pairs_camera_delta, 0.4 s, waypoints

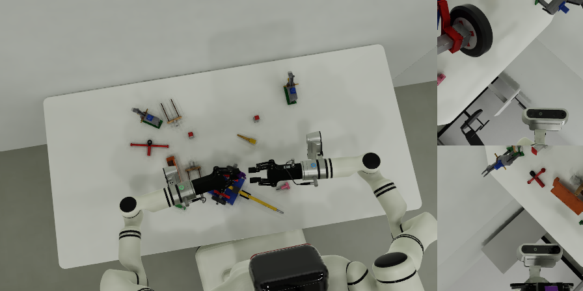R 103 86 1164, -99 10 13, 16 77 62, 34. L 51 85 1180, 94 -30 14, -15 -77 -61, 13. Camera 1385, -1 -16 -99

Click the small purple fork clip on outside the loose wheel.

R: position x=+19 y=+5 z=+9 rotation rx=+10.1 ry=+5.9 rz=-2.4 grip=+1 | L: position x=-40 y=-14 z=+0 rotation rx=+8.1 ry=-6.2 rz=-1.0 grip=-13
